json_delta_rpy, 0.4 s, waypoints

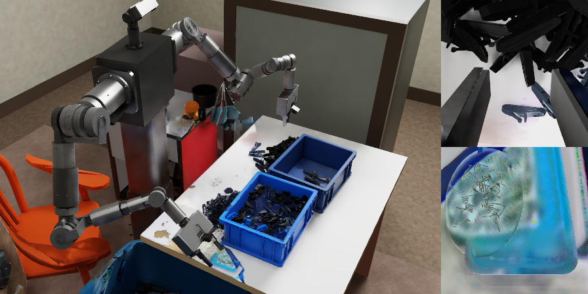R 433 -330 21, 74 -8 -67, -11 -99 0, 80. L 507 396 183, 1 0 -100, -12 -99 0, 28. Camera 874 -1473 1332, -28 78 -56, 94 34 0

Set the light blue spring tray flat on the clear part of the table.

{"right": {"position": {"x": 0.6, "y": 0.0, "z": -4.4}, "rotation": {"roll": 0.2, "pitch": 0.3, "yaw": -0.1}, "grip": 0.99}, "left": {"position": {"x": 0.1, "y": -0.1, "z": -0.1}, "rotation": {"roll": 0.1, "pitch": 0.0, "yaw": 0.0}, "grip": 0.37}}
